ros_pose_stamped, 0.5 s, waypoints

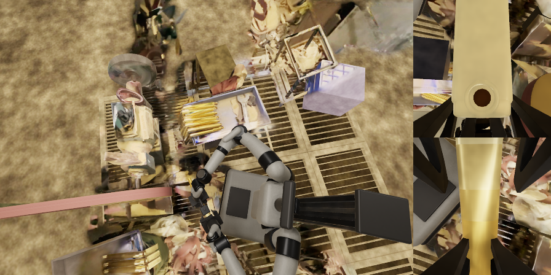R 327 69 522, -34 37 -86, 75 67 0, 18. L 289 112 556, 38 -40 -83, 74 67 1, 54. Camera 305 63 1779, 6 -30 -95, -98 -21 0
right_pose: {position: {x: 0.3268, y: 0.0687, z: 0.5219}, orientation: {x: -0.395, y: -0.881, z: -0.105, w: 0.238}}
right_gripper: {position: 0.0180}
left_pose: {position: {x: 0.2892, y: 0.1122, z: 0.5562}, orientation: {x: 0.388, y: 0.875, z: -0.112, w: 0.265}}
left_gripper: {position: 0.0540}

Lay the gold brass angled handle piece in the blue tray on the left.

right_pose: {position: {x: 0.3271, y: 0.0681, z: 0.5218}, orientation: {x: -0.394, y: -0.881, z: -0.105, w: 0.240}}
right_gripper: {position: 0.0000}
left_pose: {position: {x: 0.2883, y: 0.1107, z: 0.5502}, orientation: {x: 0.389, y: 0.877, z: -0.113, w: 0.260}}
left_gripper: {position: 0.0000}
